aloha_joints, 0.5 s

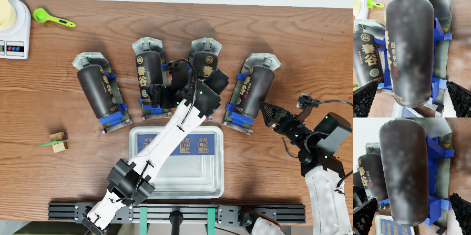R joints -22 91 48 -12 -44 14, 371 -284 126, 66 47 -59, -11 -71 -70, 89. L joints -40 140 130 -88 -44 -47, 420 55 132, 35 60 -72, 20 -80 -57, 89. Camera 301 6 851, 4 0 -100, 3 -100 0
[-0.705, 2.445, 2.270, -1.539, -0.764, -0.824, 1.00, -0.389, 1.584, 0.833, -0.214, -0.776, 0.242, 1.00]

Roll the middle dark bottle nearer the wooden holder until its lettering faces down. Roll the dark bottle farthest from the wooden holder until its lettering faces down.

[-0.709, 2.520, 2.397, -1.585, -0.841, -0.852, 1.00, -0.389, 1.589, 0.859, -0.207, -0.797, 0.244, 1.00]
